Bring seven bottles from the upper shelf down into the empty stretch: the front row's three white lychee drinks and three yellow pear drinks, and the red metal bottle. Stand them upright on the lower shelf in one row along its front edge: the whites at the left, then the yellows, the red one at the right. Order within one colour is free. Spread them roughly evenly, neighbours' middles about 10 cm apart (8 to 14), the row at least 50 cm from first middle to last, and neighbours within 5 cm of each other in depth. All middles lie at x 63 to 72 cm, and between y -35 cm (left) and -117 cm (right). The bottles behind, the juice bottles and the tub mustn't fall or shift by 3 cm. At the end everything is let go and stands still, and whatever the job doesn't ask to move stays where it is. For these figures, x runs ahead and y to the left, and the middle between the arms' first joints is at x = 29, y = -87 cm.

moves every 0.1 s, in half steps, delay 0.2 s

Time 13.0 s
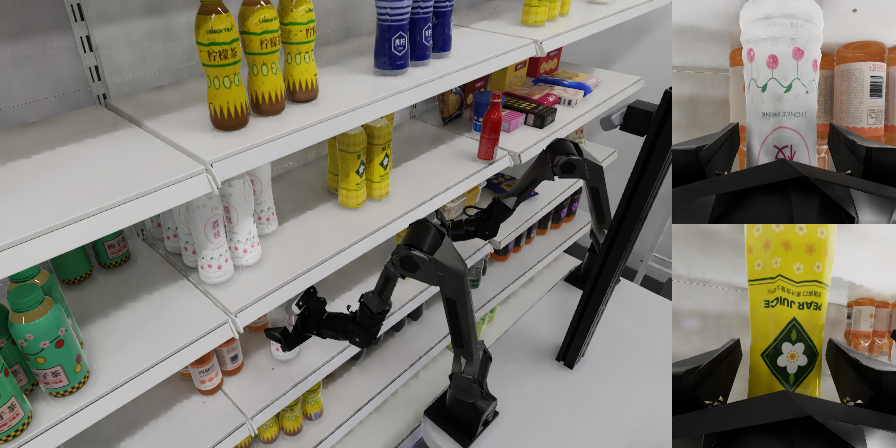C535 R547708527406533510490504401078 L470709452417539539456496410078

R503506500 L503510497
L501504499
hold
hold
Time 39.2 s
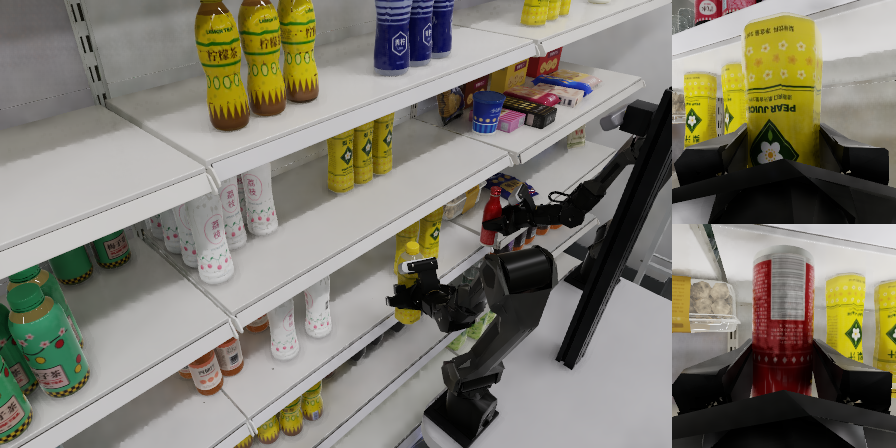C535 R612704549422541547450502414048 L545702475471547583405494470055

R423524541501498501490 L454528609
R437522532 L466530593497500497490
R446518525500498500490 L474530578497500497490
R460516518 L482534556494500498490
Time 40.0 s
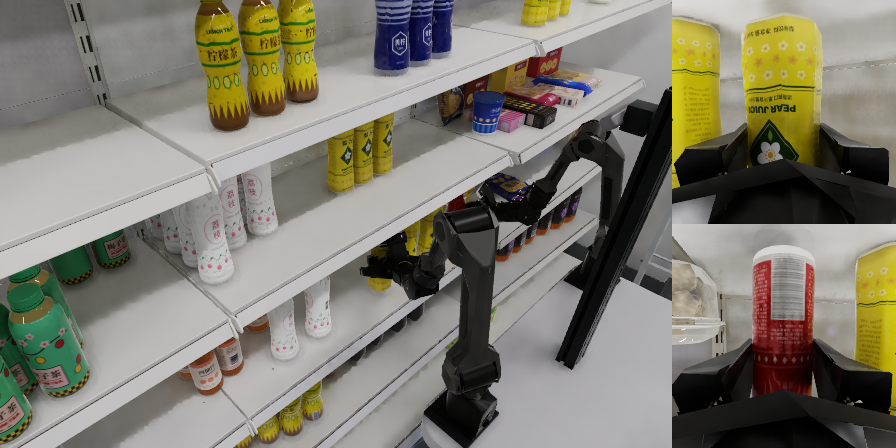C535 R591709563420536548449502414048 L532705505467541585406494466055

R499516492 L501538496493500496490
R499506492501498501523 L502524494497500497523
R499502492501498501523 L504514496499500499523
R502502491500498500517 L505514494497500497518
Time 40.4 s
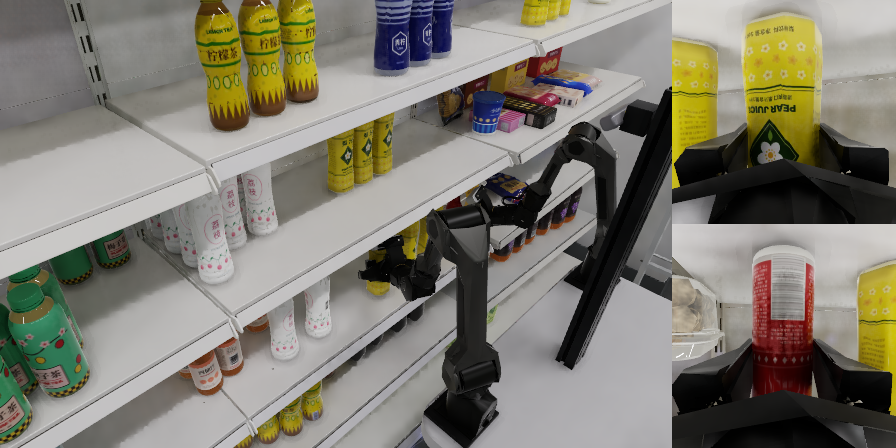C535 R590713564421537548449502414051 L531710507467543584406494466058

R508516485495498493500 L509540481484500494500
R512524484494498492500 L508552475480500493500
R512524484494498492500 L507552474480500493500
R510522485494498492500 L508550475481500491500
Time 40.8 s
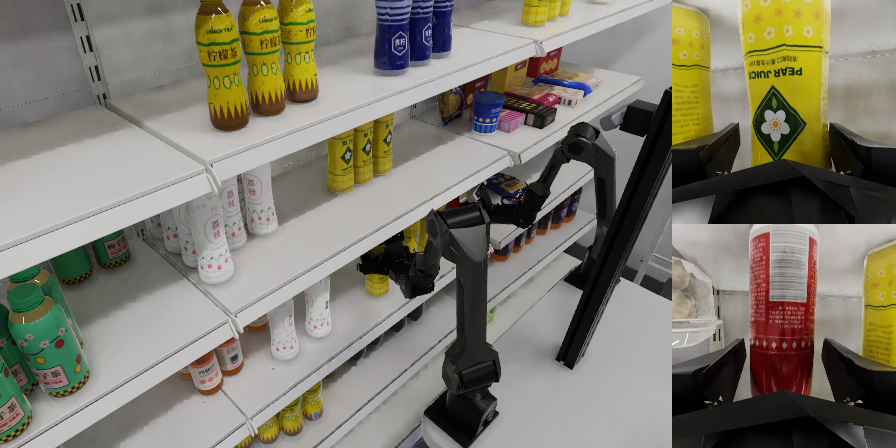C535 R588710565419532549449503414070 L530705510466535587406494466078

R511520488494498492500 L507542480484500494500
R508516491495498493500 L506530487490500496500
R505508494 L504518493494500498500
L501510496
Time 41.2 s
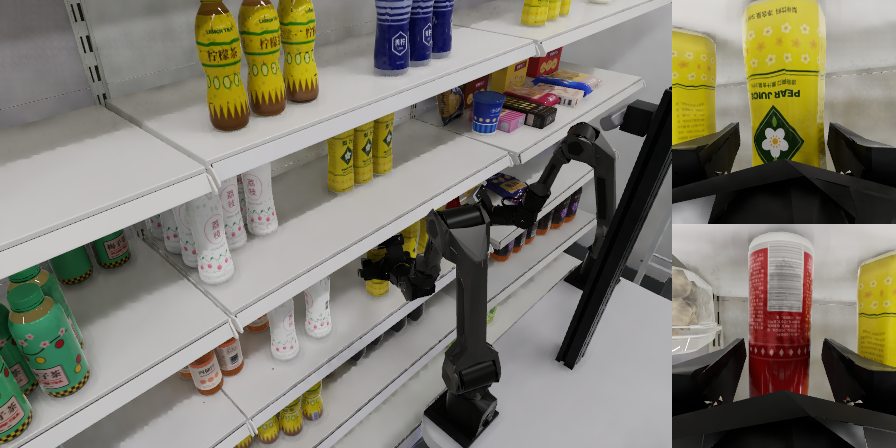C535 R589712563420535548449503414070 L531709507467541585406494466078

L500506497
hold
hold
hold
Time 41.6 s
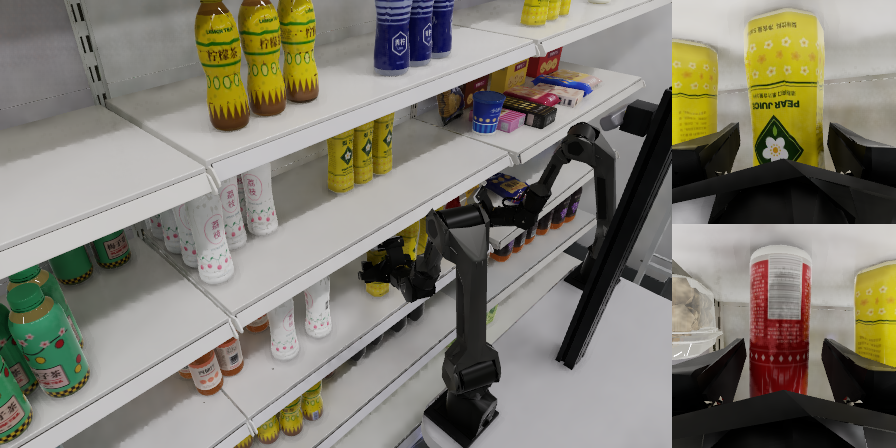C535 R590713563420537548450503414070 L532711506467543584406494466078

hold
hold
R503498500 L505494486
R506496500 L510492471
R510496495 L520480441
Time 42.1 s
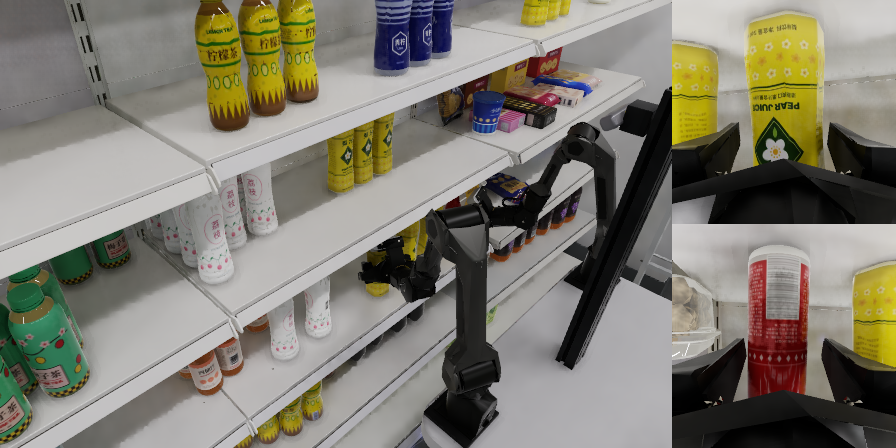C535 R590713562420537547450503413070 L532711506467544584406495466078

R512494495 L529466419
R518492492 L539450398507502501500
R521490489 L547444387507502501500
R526488486 L551442385506504502500
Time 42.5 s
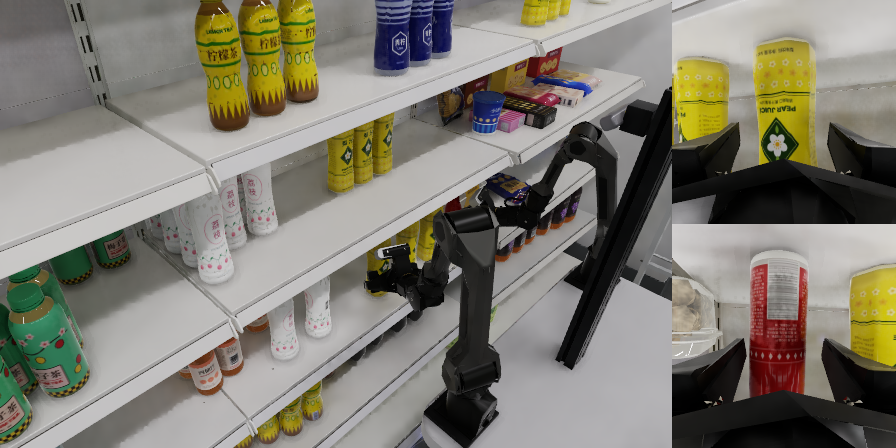C535 R592713561420538547450503413070 L535710495467546583406495466078

R530486484 L553446386503506503500
R533484481 L539456398499502501493
R534482480 L526462411497500500493
R536480478 L501460421494490500500
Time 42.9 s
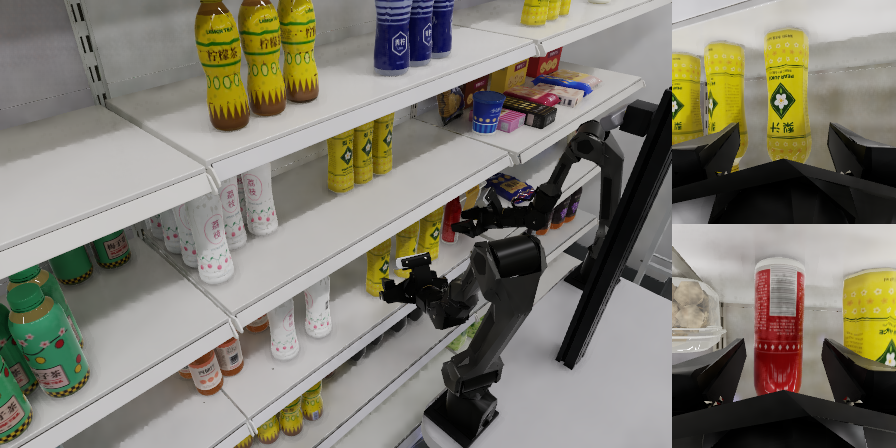C535 R596711558420538547450503413070 L543698476467541585406495466077

R537480477 L481454422491480498500
R535480475 L451440419491466498500
R535480472 L428422418491454498500
R534480471500498500500 L416410417491446498500
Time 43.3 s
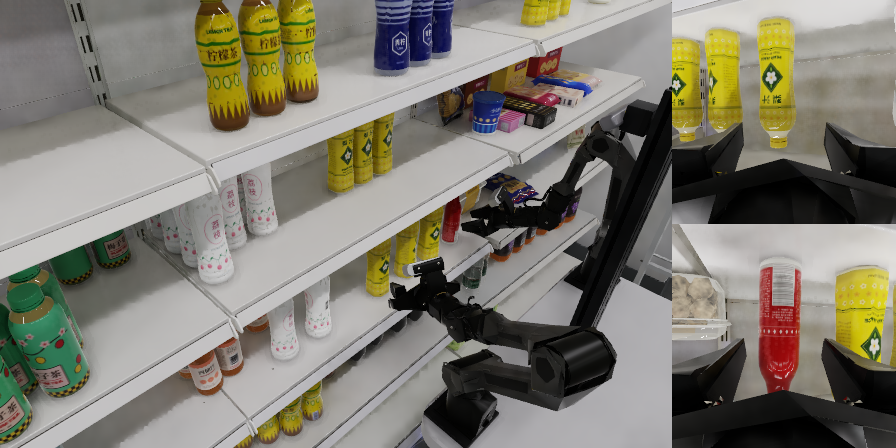C535 R602708555420537547450503413070 L543688462461539584409496459072

R535480470 L413406417491444498500
R534482471 L410408418493444496500
R531486471497498497500 L407406418493442496500
R527488476 L406404416493442496500
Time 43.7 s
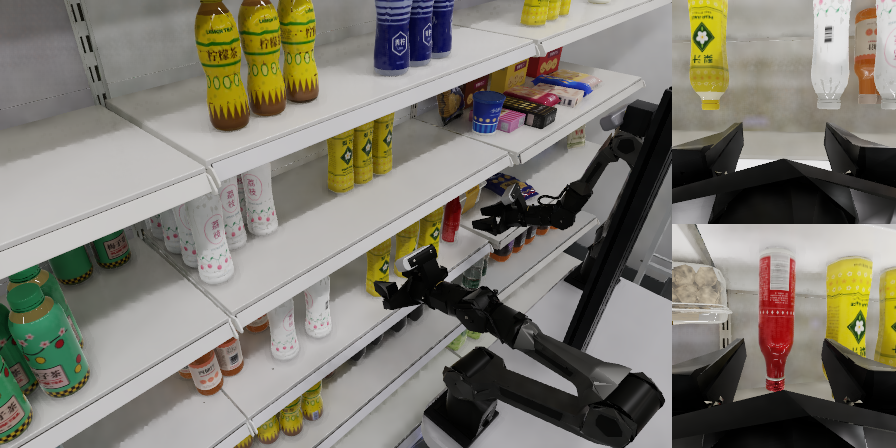C535 R608702550418534547451503413070 L530672448438538568425497434072

R526490477497498497500 L404404418494444495500
R523492477497496495500 L396408424494448492500
R523494477497498495500 L387410429494450492500
R523496477497496495500 L369420448494460492500
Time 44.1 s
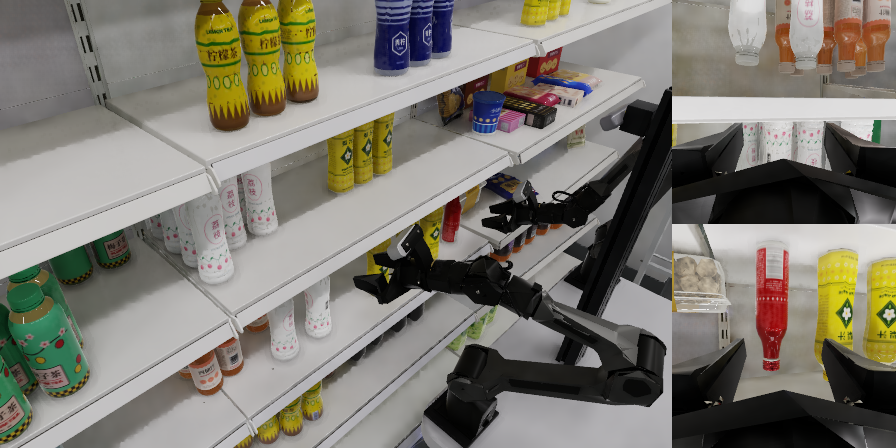C535 R612697546417533545453503412070 L516653434418537543452497412072

R521496479495496493500 L353428464497468492500
R520498480495498493500 L338448487495478493500
R519500482495498493500 L330460507497486495500
R513504485494498495500 L340472524497494497500
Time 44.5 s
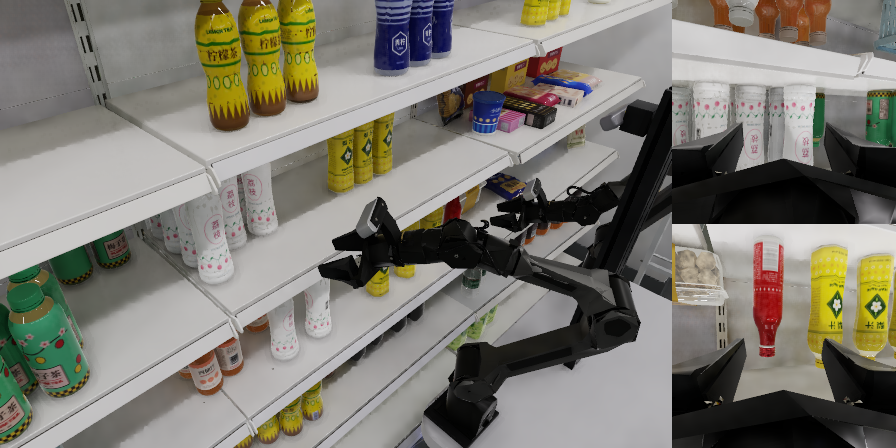C535 R616693542416532544455503411070 L496638425411539523474497404072

R512506487494498495500 L349480529
R508510491494500495500 L387480522
R505512494495500493500 L416482516
R503514497495500493500 L451486507
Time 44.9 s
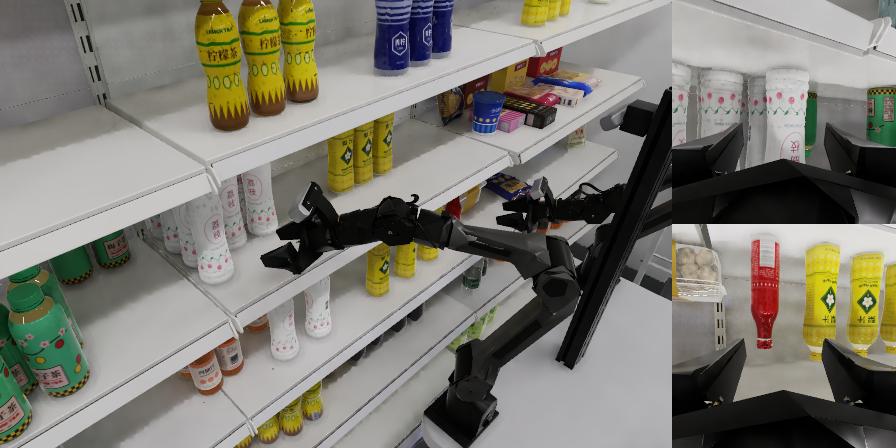C535 R618691539415532542456503410070 L472635429412544519477497403072

R500514500495500493500 L470486503
R497516500495500493500 L484486500
R496516502495500493500 L487486499
R497514503496502496500 L487486499
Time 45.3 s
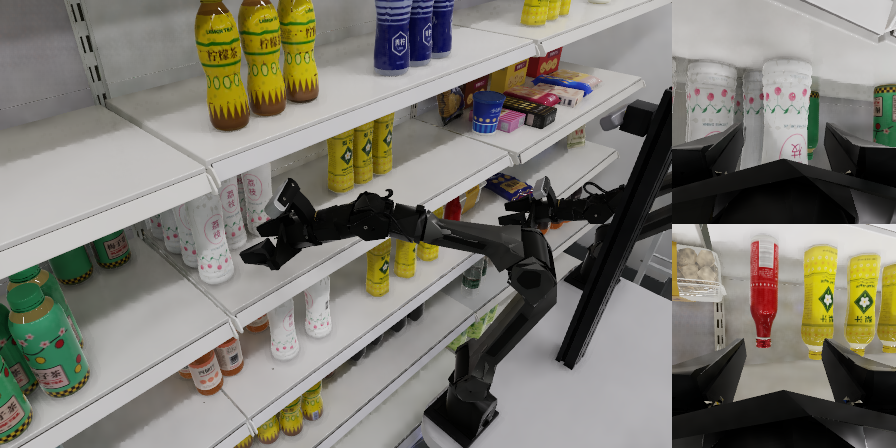C535 R619691538415533542457503410070 L465635431413545519477497403072

R497514503496502496500 L489486501
R496512502 L490490499
R496508502 L496494499
R496502502
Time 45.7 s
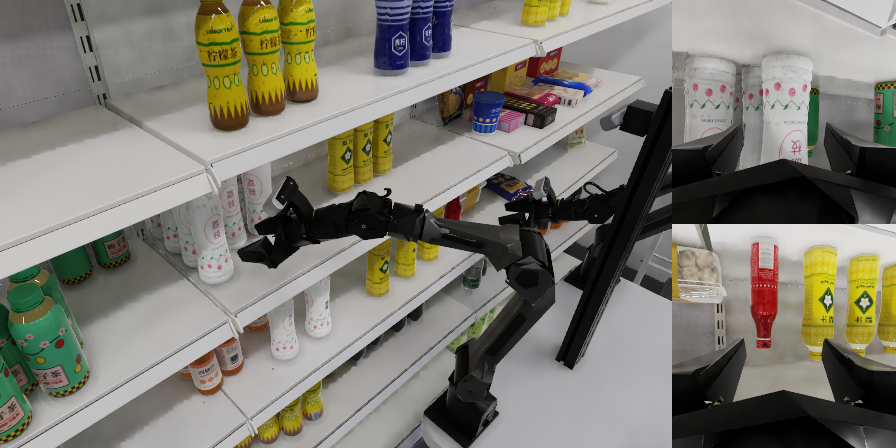C535 R619691538416533542456503410070 L464634431412543519477497403072

R497498503
R497496500
R499496501
R497496500
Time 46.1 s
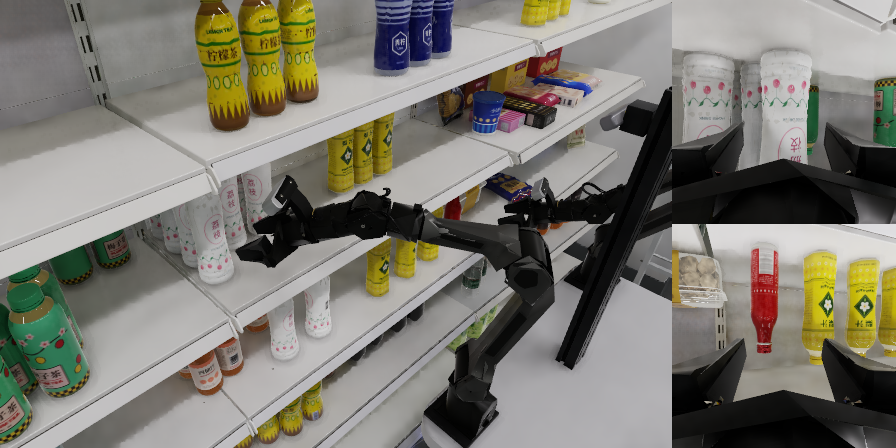C535 R619692538416535542456502410070 L464634431412543519477497403072

hold
hold
hold
hold
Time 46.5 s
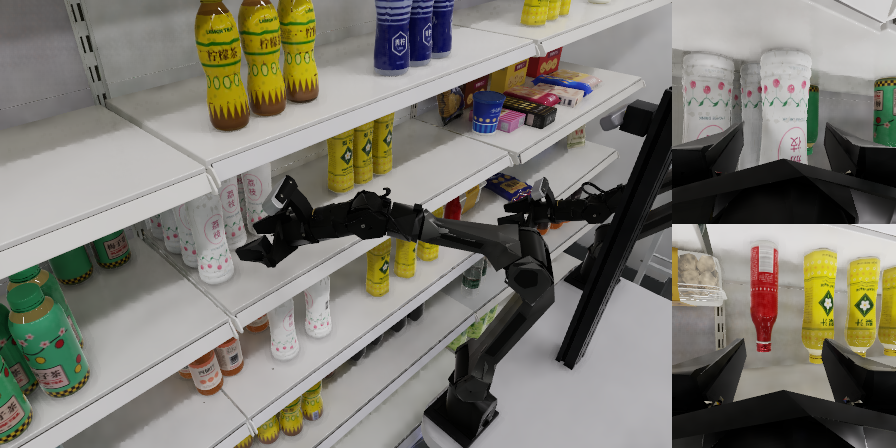C535 R619692539416534542456502410070 L464634431412543519477496403072

hold
L483500504
L465500509
L439500515
L419502519
L423500517
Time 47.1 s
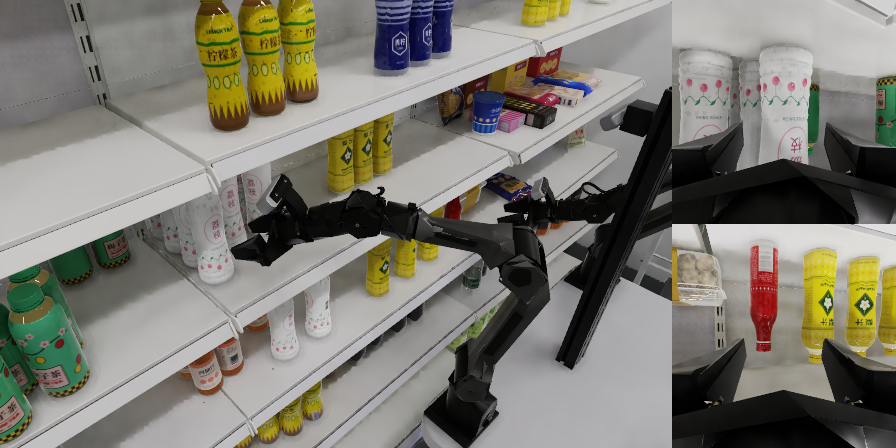C535 R619692538416534542456502410070 L460634432412543519477496403072

L436498515
L457494510
L469490508
L483490504
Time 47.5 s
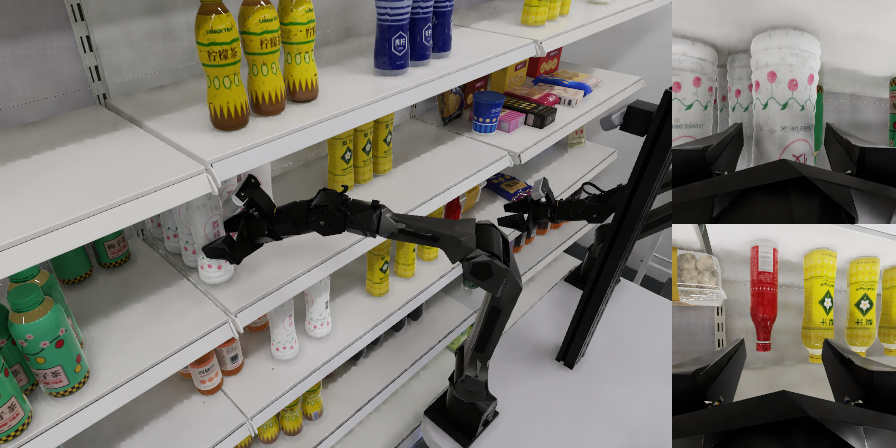C535 R619692538416534542456502410070 L447636435412544519477496403072

L490488502
L497488500
L500486500
L506486500501500501467
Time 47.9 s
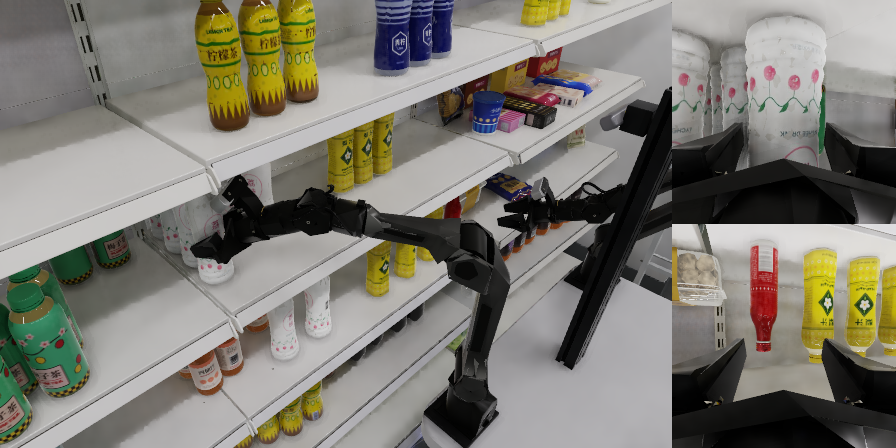C535 R619692538416534542456502410070 L443636436412544519477496403072

L508488499501500501467
L510488498501500501480
L510488498501500501483
L510488498501500501483
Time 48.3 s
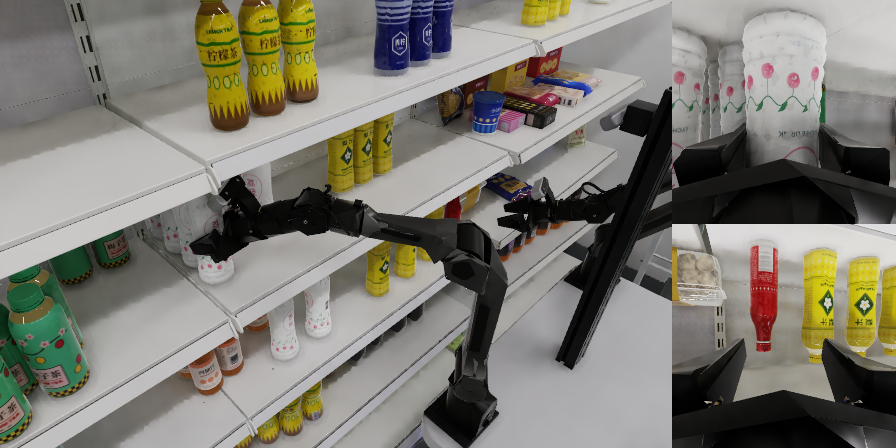C535 R619692538416534542456502410070 L442636436412543519478496403056

L510488498501500501483
L510480498
L510472498
L510464498
L510456498
L507458498
L503458500503500508490
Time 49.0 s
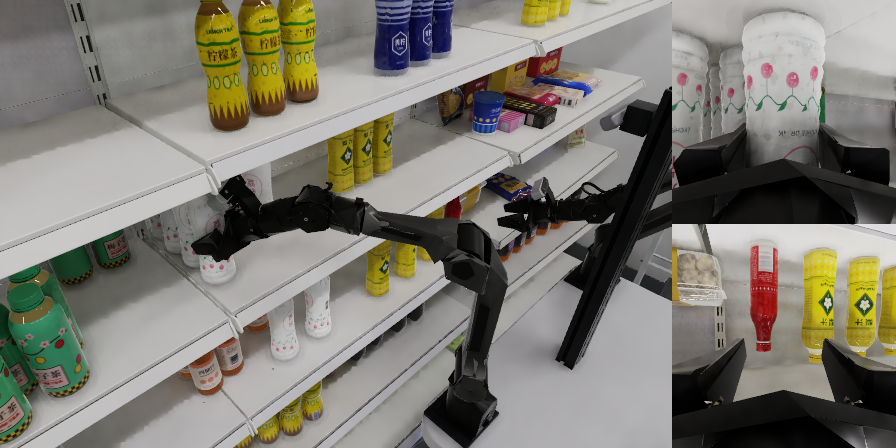C535 R619692538416534542456502410070 L443636436413546518477495403056

L501458501504500511490
L501458501504500511490
L501458501505500512490
L501458501505500512490
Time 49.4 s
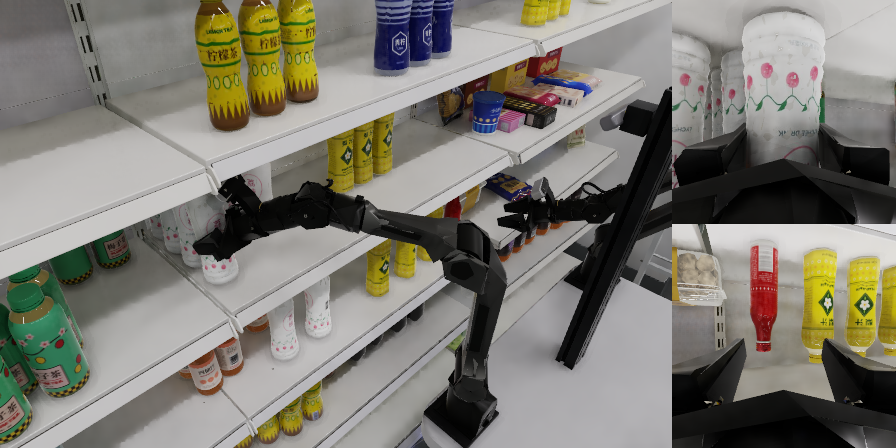C535 R619692538416534542456502410070 L443636436414548518477495403056

L500460500504500511490
L500462500504500511490
L501468501505500510490
L501478501502500507490
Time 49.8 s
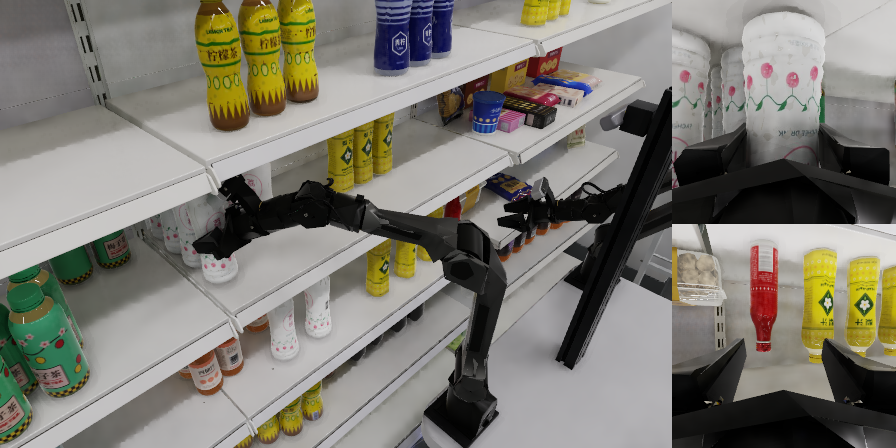C535 R619692538416534542456502410070 L443635436414548518477495403056

L501484501
L503486500
L501488499
L501490499
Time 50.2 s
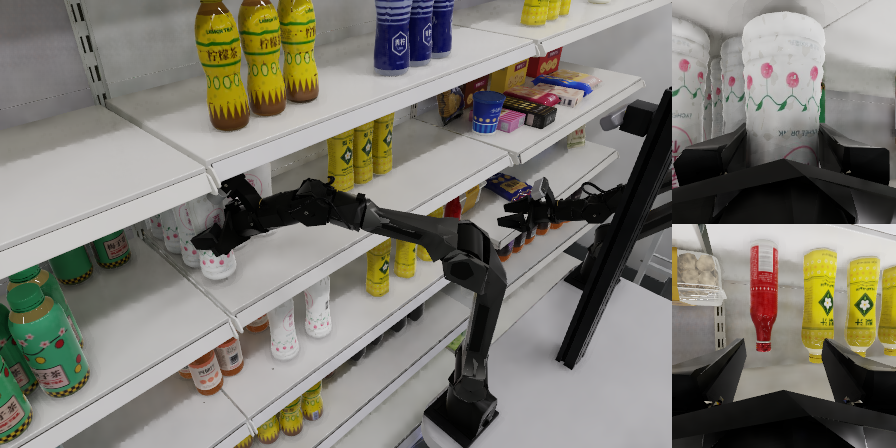C535 R619692538416534542456502410070 L443633436413546518477495403056

L501496499
hold
hold
hold
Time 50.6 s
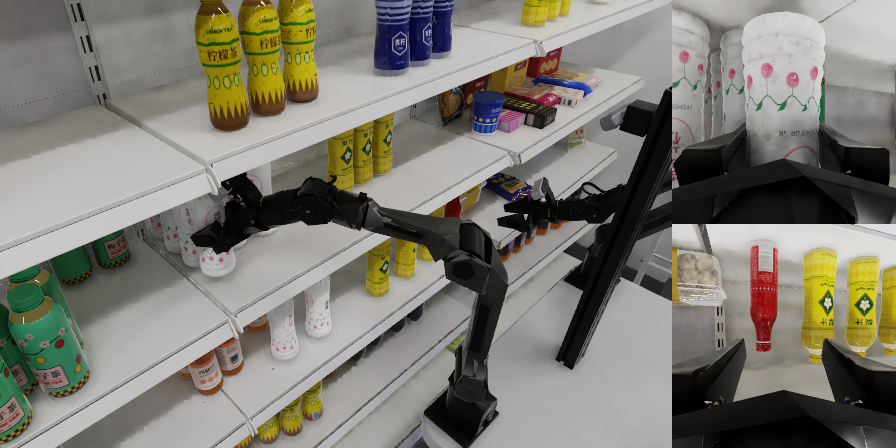C535 R619692538416534542456502410070 L443631436412544519477496403056

L515502495
L532500491
L570500484
L598502480
L631504479501504499490
L646506480500506497490
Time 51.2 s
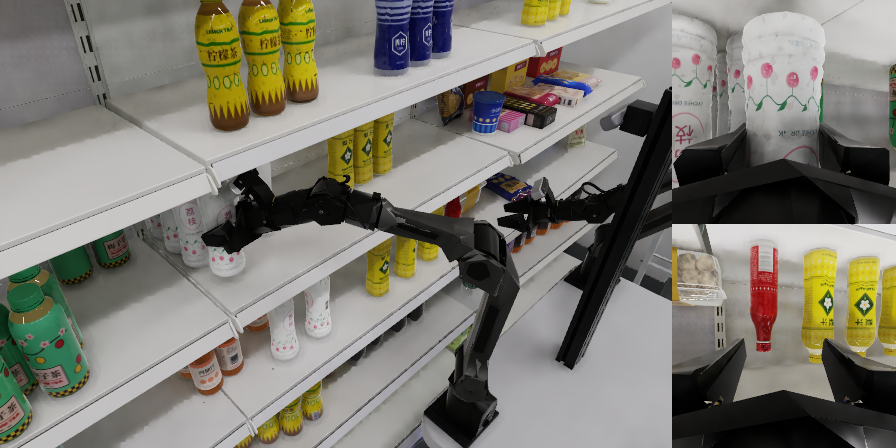C535 R619692538416534542456502410070 L450630434412544519477496403056

L658512488497510497490
L661522496495512493490
L657536503495516490490
L650546505493518486490
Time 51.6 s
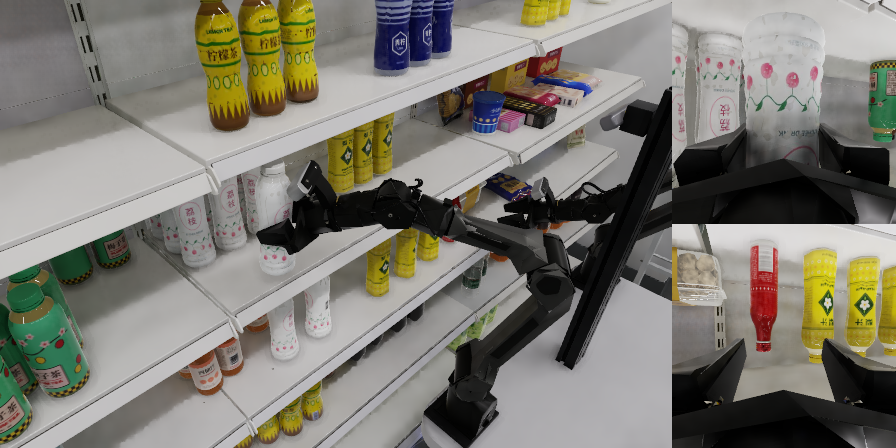C535 R619692538416534542456502410070 L477624429410538521476497403056

L624574517493524483490
L601598531490528481490
L574638558487538478490
L559666579484546475490
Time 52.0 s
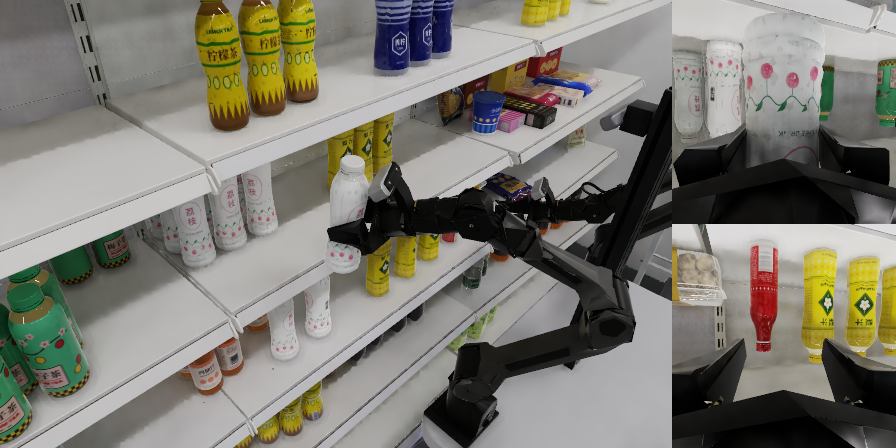C535 R619692538416534542456502410070 L506624428411534531466497406056

L549682589483550477490
L548682596483552480490
L553676597485554484490
L558672597486554485490
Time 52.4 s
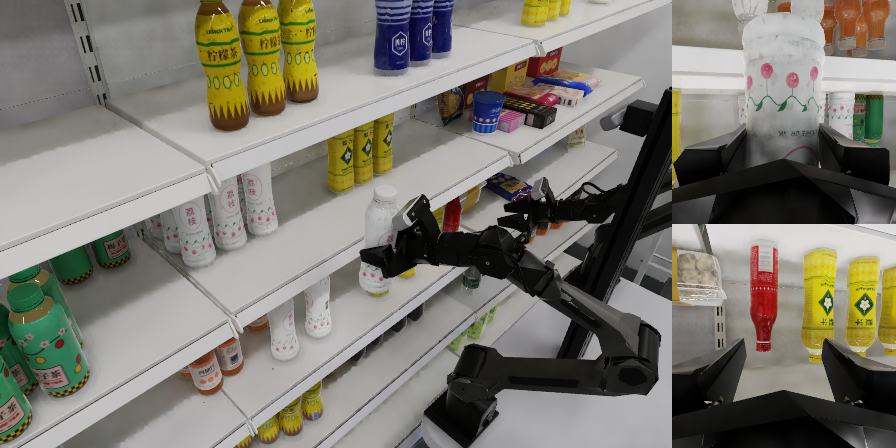C535 R619692538416534542456502410070 L520644437423539550444496417056

L562672593485552487490
L566672591482552487490
L569670588482550490490
L569666585481548491490
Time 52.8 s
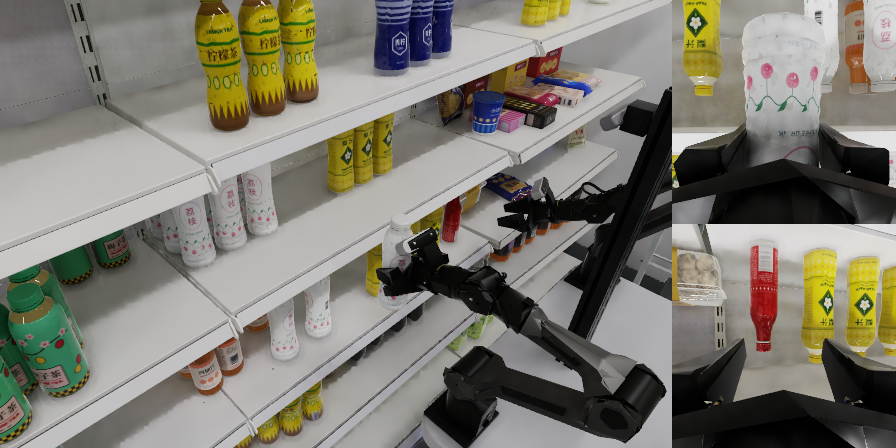C535 R619692538416534542456502410070 L532667450442542570422495438056

L561654576481540491490
L555640562481534494490
L533616548486522495490
L515600540487512497490
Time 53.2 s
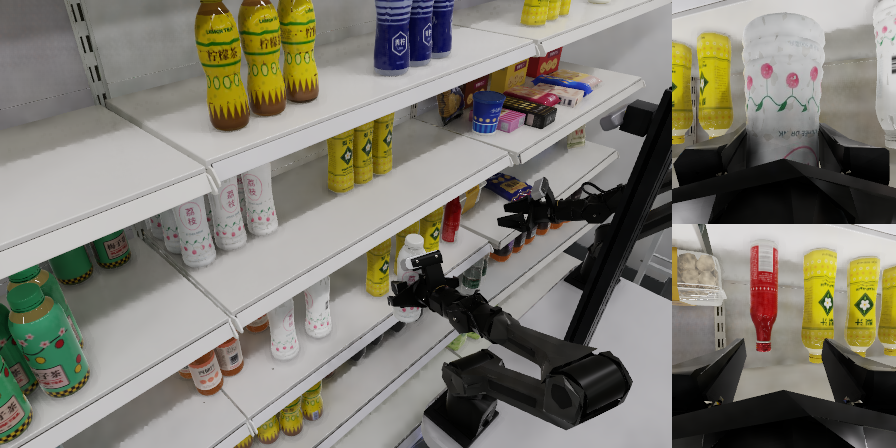C535 R619692538416534542456502410070 L543689462463546581408495460056

L478580534490498496490
L448570526491484498490
L409560524494472498490
L384548528497466497490
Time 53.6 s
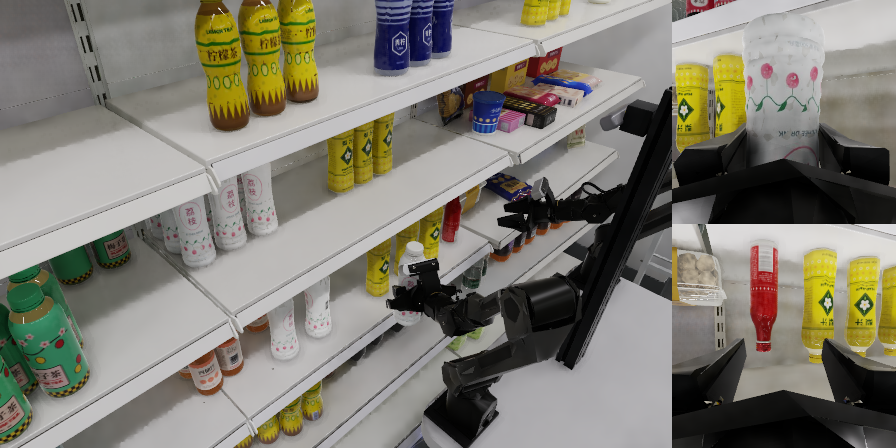C535 R619692538416534542456502410070 L543699469467546583406495465056

L381540544499470499490
L393538555497478497490
L417542555494486498490
L435544549493490496490
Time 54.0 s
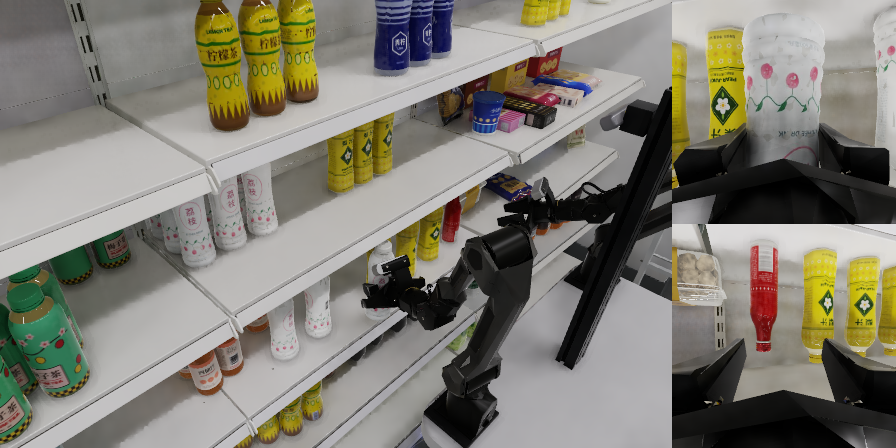C535 R619692538416534542456502410070 L525701476452542577414495449056

L453548538491494495490
L461548526491494495490
L472552513491496495490
L483556504491496495490
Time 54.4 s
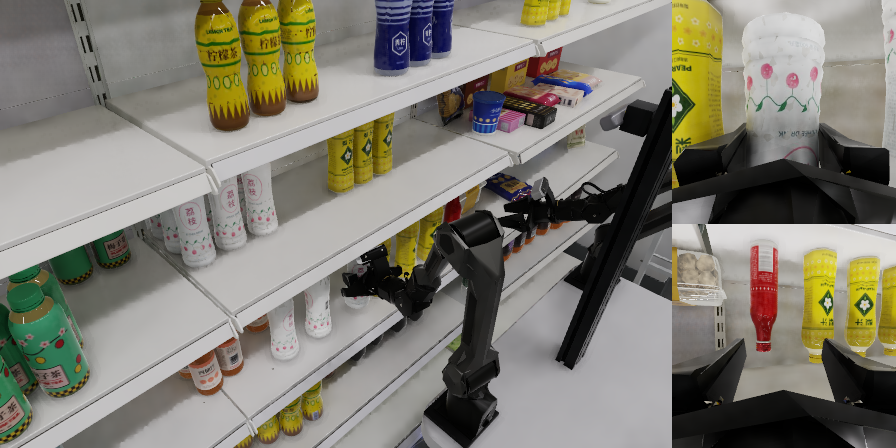C535 R619692538416534542456502410070 L514702487448540576416495445056

L493556496491498495490
L499552492491498495490
L501542490493498496523
L504536490493500496523
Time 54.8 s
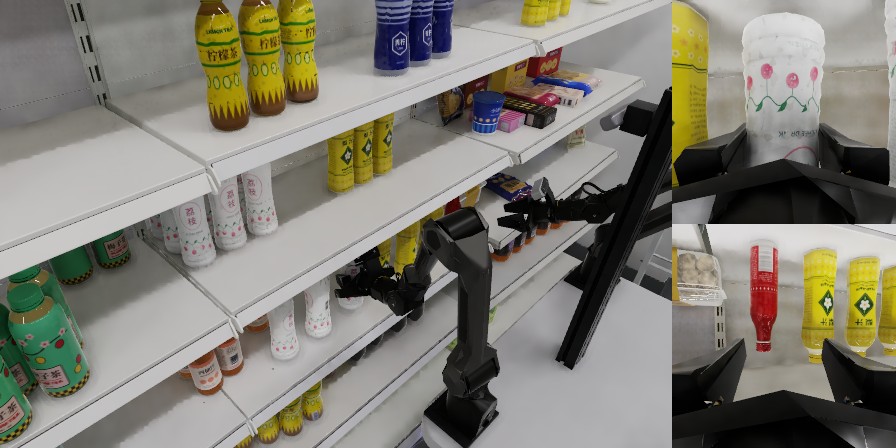C535 R619692538416534542456502410070 L511706489447541575417495444056

L505536488491500495518
L511560478481498488500
L514570475478498486500
L514572475478500486500
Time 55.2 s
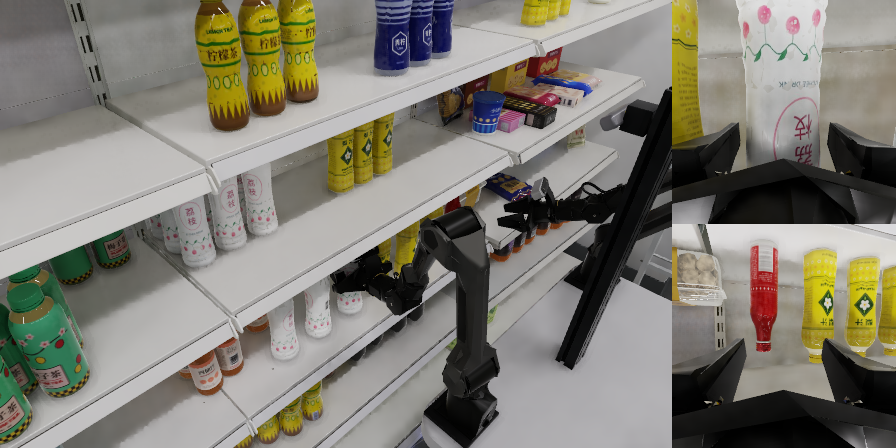C535 R619692538416534542456502410070 L509702492446533577417496444078

L513568474479498487500
L511556478482498490500
L508536485487500494500
L501516493494500498500
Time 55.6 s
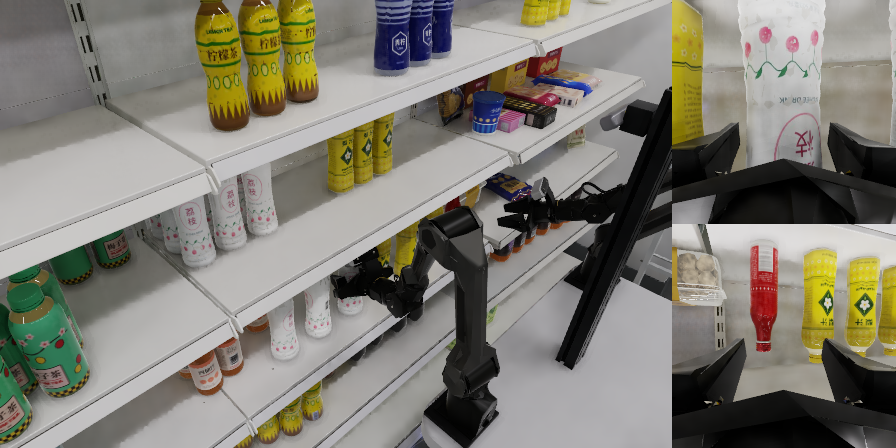C535 R619692538416534542456502410070 L510707489446539575418496444078

L500506497
hold
hold
hold
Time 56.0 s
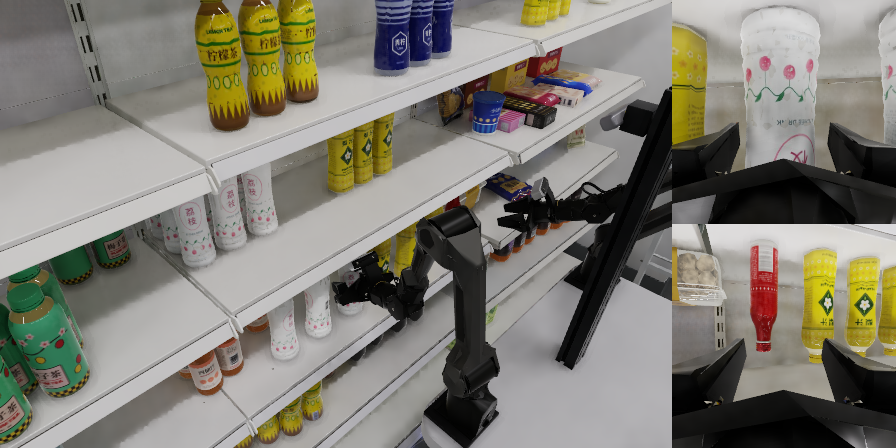C535 R619692538416534542456502410070 L511710488447543573418496443078

hold
L510494485
L520490472
L543478442
L559460424
L583444418504508504500
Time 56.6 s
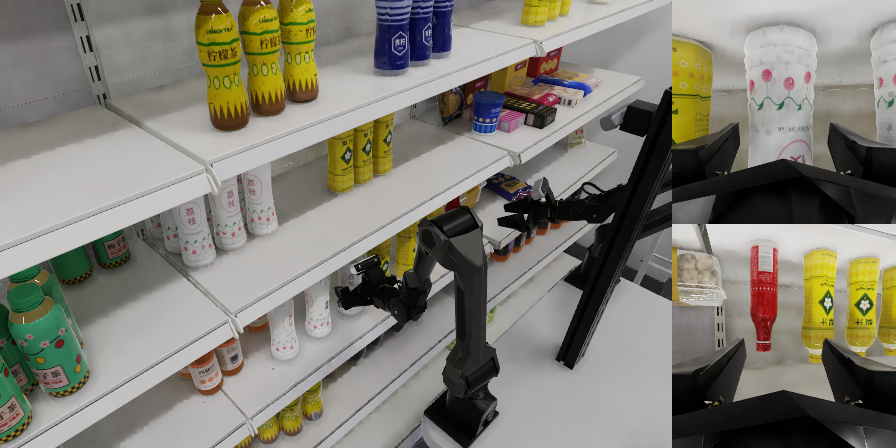C535 R619692538416534542456502410070 L514711484448545572418496443078

L599436422504514504500
L605438438501522501500
L606450447499526499500
L584468462494522498500
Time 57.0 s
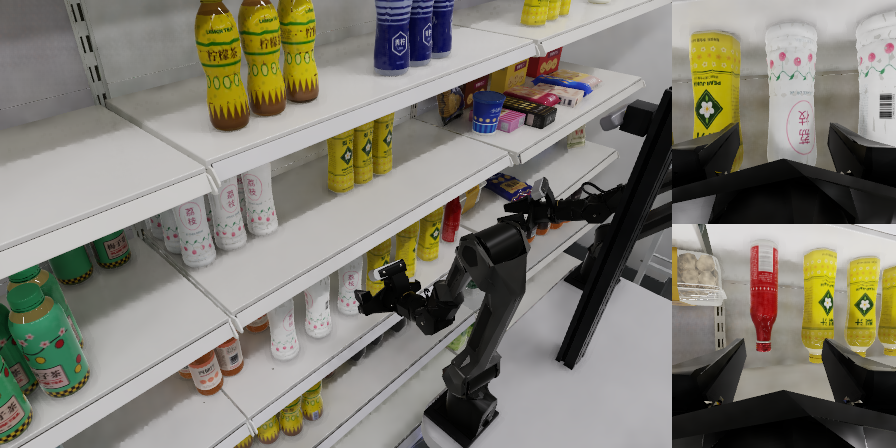C535 R619692538416534542456502410070 L527700471450541576415495447078

L568482472493520496500
L539498486493512496500
L519508493493506496500
L508512499494502495500
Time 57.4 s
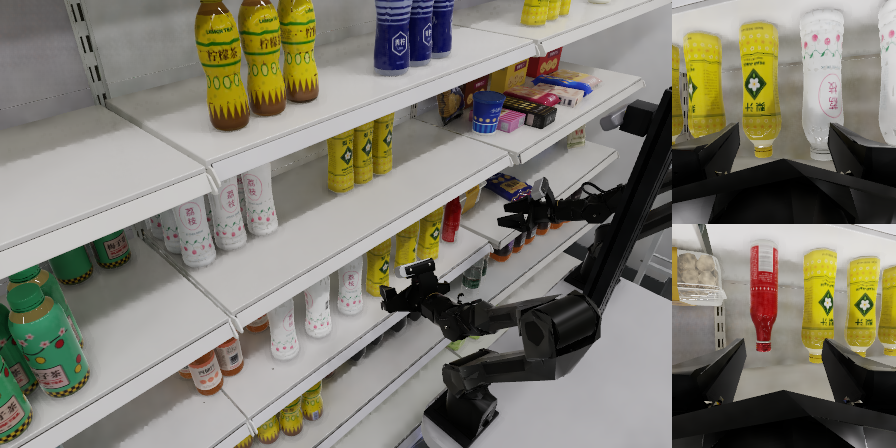C535 R619692538416534542456502410070 L539692464459539582410494457078

L504512501496502496500
L503512503
L503512503
L500510503
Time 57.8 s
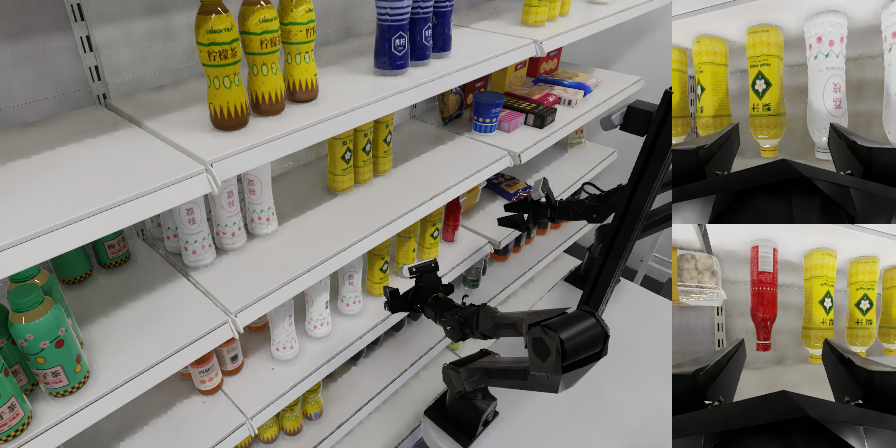C535 R619692538416534542456502410070 L541692464461540583409494459078

L499506501
L499504501
hold
hold
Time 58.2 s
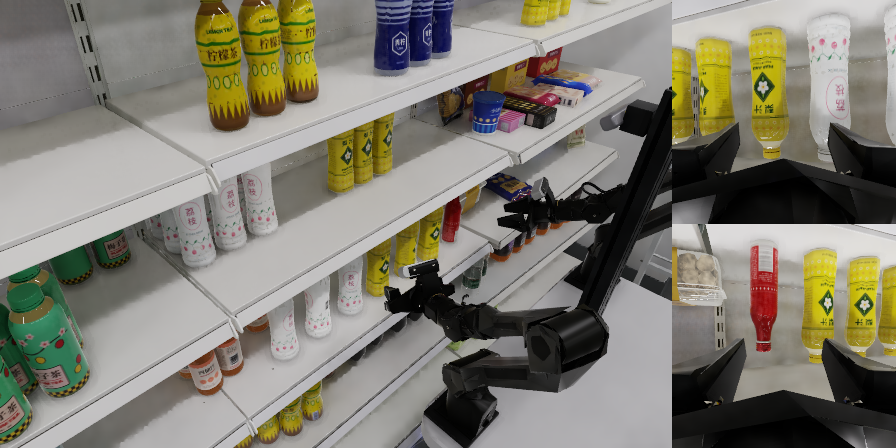C535 R619692538416534542456502410070 L541693464461541583409495460078

hold
L499496501
L499496501
hold
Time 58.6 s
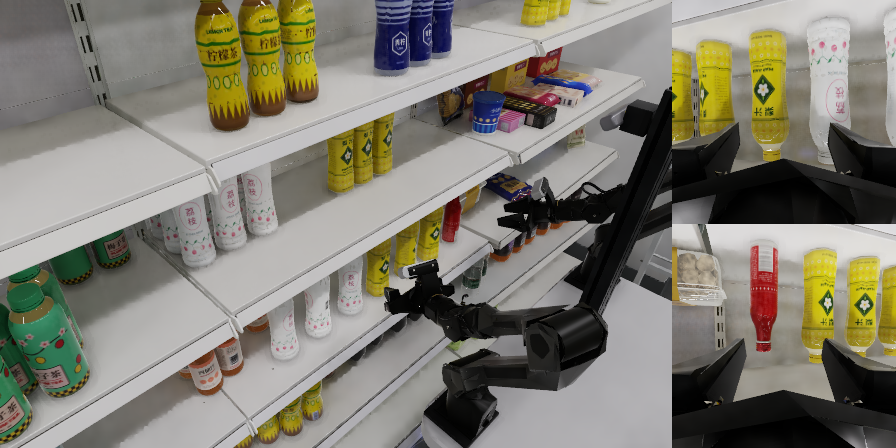C535 R619692538416534542456502410070 L541693464461542582409495460078

hold
hold
hold
hold
